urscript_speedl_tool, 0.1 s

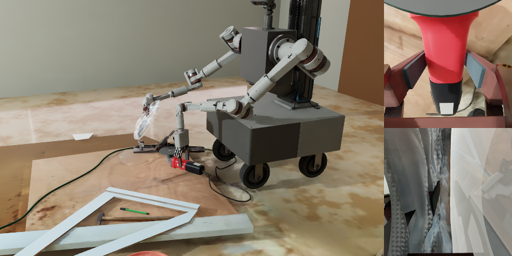R -237 627 1917, 11 11 -99, 75 65 15, 22. L -45 871 1808, 8 100 -6, 62 0 78, 54. Camera 937, 0 34 94, 100 0 0

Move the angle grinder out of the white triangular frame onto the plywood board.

speedl(in_tool([0.000, 0.000, 0.000, 0.00, 0.00, 0.00]), a=5) # right
rq_move(255) # right
speedl(in_tool([-0.002, 0.011, 0.040, 0.00, 0.00, 0.00]), a=5) # left
rq_move(208) # left
